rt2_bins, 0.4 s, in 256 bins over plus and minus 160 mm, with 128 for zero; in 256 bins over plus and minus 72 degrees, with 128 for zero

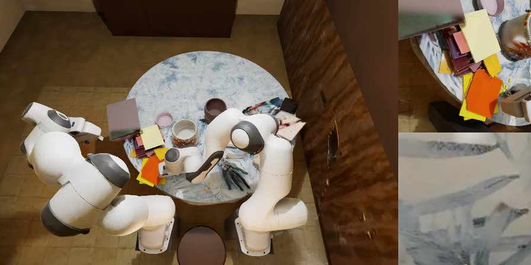R 249 156 11, -1 0 -100, -23 97 0, 24. L 313 525 307, 0 -47 -88, -2 -88 47, 78. Camera -106 29 1221, 46 1 -89, 2 -100 0

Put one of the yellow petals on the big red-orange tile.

0 128 128 130 128 128 129 233 128 128 128 128 128 128 0
